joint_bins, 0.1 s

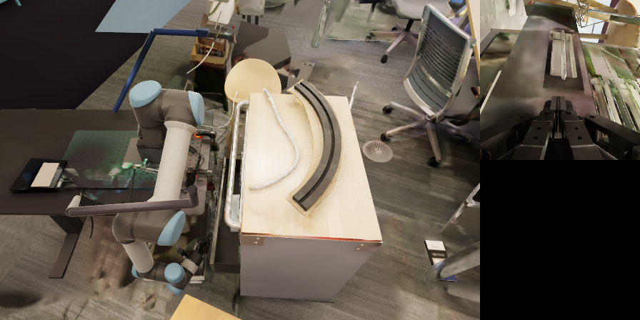R joints -277 27 58 -81 -69 82, 201 -204 232, 47 88 6, -14 0 99, 1. Camera 378 -837 1631, -3 62 -78, 100 5 0

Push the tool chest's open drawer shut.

134 128 127 129 138 128 1
